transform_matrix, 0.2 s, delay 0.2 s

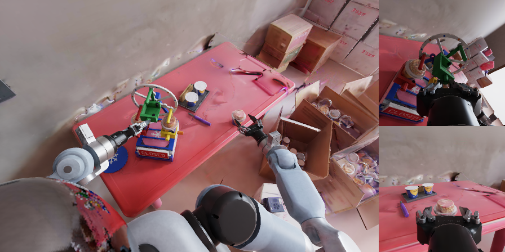R 292 -659 77, 94 -25 -25, -26 -97 0, 76. L 422 -228 253, 31 -86 -41, -49 -51 71, 16. Camera -22 -100 883, 44 -33 -83, -59 -81 0
right matrix: 0.238 -0.256 0.937 0.292 -0.064 -0.967 -0.248 -0.659 0.969 -0.001 -0.247 0.077; gripper: 0.076
left matrix: 0.814 -0.489 0.312 0.422 0.022 -0.511 -0.859 -0.228 0.580 0.706 -0.406 0.253; gripper: 0.016

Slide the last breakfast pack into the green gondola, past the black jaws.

right matrix: 0.241 -0.254 0.937 0.312 -0.062 -0.967 -0.246 -0.664 0.969 0.001 -0.249 0.071; gripper: 0.037
left matrix: 0.814 -0.490 0.311 0.421 0.021 -0.511 -0.859 -0.229 0.580 0.706 -0.406 0.253; gripper: 0.000
